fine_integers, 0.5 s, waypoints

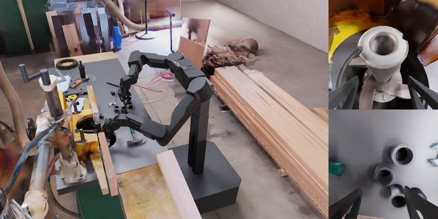R 513 -233 84, 15 3 -99, 15 -99 -1, 65. L 721 32 64, 71 -34 -62, -43 -90 1, 78. Base. Camera 831 1559 1249, -28 -78 -56, -94 33 0
51338,-23253,8359,-31019,-2386,-2453,6508,72106,3212,6389,25993,-5829,12534,7844,0,0,0

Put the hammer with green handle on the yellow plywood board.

51439,-23275,8457,-31008,-2390,-2533,6624,65982,5987,9136,25942,-5787,12654,7962,-2,0,-3
